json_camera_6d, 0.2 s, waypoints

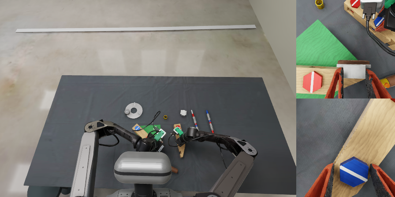R 228 295 1164, -10 38 92, 80 -52 30, 43. L 62 260 1026, 37 11 92, 74 57 -36, 25. Camera 1212, -2 -50 -87
{"right": {"position": [0.228, 0.295, 1.164], "rotation": [-0.596, -0.763, 0.250, 0.797, -0.523, 0.302], "gripper": 0.043}, "left": {"position": [0.062, 0.260, 1.026], "rotation": [0.570, -0.811, -0.130, 0.736, 0.574, -0.359], "gripper": 0.025}}

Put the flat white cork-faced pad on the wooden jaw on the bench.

{"right": {"position": [0.230, 0.295, 1.163], "rotation": [-0.596, -0.760, 0.258, 0.798, -0.525, 0.296], "gripper": 0.045}, "left": {"position": [0.062, 0.268, 1.028], "rotation": [0.585, -0.799, -0.140, 0.724, 0.592, -0.354], "gripper": 0.000}}
